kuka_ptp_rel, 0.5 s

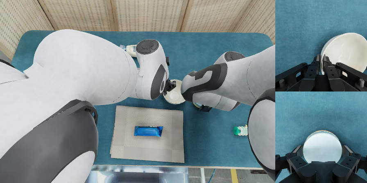R joints 11 22 -13 -141 14 162 30, 473 -288 13, 0 0 -100, -100 0 0, 85. L joints -24 29 -10 -121 -22 157 -58, 490 -110 47, 0 -27 -96, 0 -96 27, 5. Camera 153 -6 775, 42 1 -91, 4 -100 0

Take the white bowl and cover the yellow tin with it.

R: PTP_REL {A1 -2.22, A2 -6.66, A3 0.65, A4 -0.31, A5 1.80, A6 -7.11, A7 -3.14}
R: GRIP(85.0)
L: PTP_REL {A1 2.82, A2 -4.15, A3 -2.18, A4 -1.77, A5 -3.50, A6 -1.75, A7 3.38}
L: GRIP(0.0)
